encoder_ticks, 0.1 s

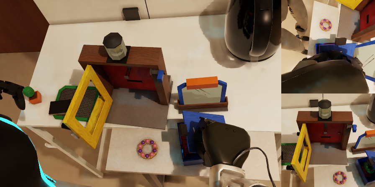R joints -64 -92 117 -38 27 15 -62, 224 -162 100, 15 58 -80, 94 17 30, 0, tips -28 83 122, -23 90 119, -56 44 54. L joints -78 116 -107 -6 -20 -28 -2, 212 268 170, -15 -31 -94, 92 -40 -1, 28, tips 7 66 131, 3 101 134, 43 41 59. Camera 22 -196 708, 44 27 -86, 21 -96 -20
1325,1003,3378,1611,2357,2221,1345,0,-28,83,122,-23,90,119,-56,44,54,1165,3366,829,1981,1824,1728,2021,28,7,66,131,3,101,134,43,41,59

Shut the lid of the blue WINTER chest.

1349,1083,3388,1645,2313,2252,1304,0,-28,83,122,-23,90,119,-56,44,54,1165,3366,829,1981,1824,1728,2021,27,7,66,131,3,101,134,43,41,59
